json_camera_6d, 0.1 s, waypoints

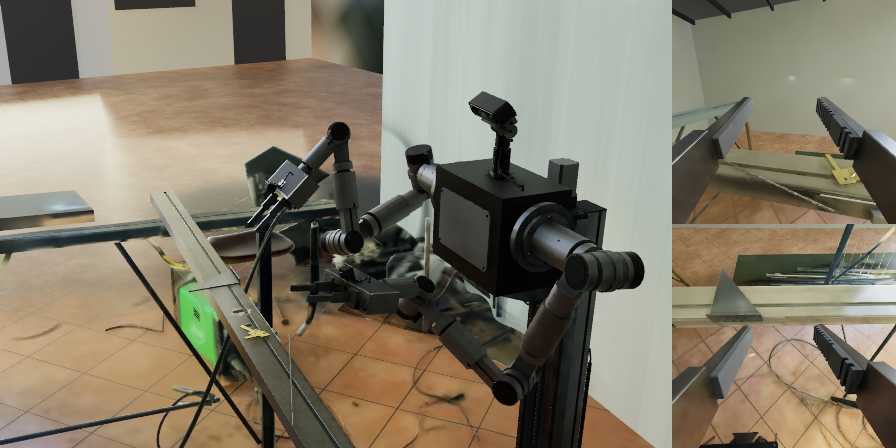R -197 1 1927, -67 74 -2, -37 -31 87, 48. L -61 134 1512, -82 -1 -58, -55 -26 79, 54. Base. Head -8 36. Camera 1840, 0 -94 -34
{"right": {"position": [-0.197, 0.001, 1.927], "rotation": [-0.642, -0.594, -0.485, -0.372, -0.312, 0.874], "gripper": 0.048}, "left": {"position": [-0.061, 0.134, 1.512], "rotation": [0.156, -0.965, -0.210, -0.555, -0.261, 0.790], "gripper": 0.054}, "base": [0.000, 0.000, 0.000], "head": [-0.138, 0.627]}

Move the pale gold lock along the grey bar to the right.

{"right": {"position": [-0.197, 0.001, 1.927], "rotation": [-0.640, -0.595, -0.486, -0.373, -0.312, 0.874], "gripper": 0.046}, "left": {"position": [-0.044, 0.127, 1.497], "rotation": [0.134, -0.967, -0.216, -0.527, -0.255, 0.811], "gripper": 0.054}, "base": [0.000, 0.000, 0.000], "head": [-0.134, 0.624]}
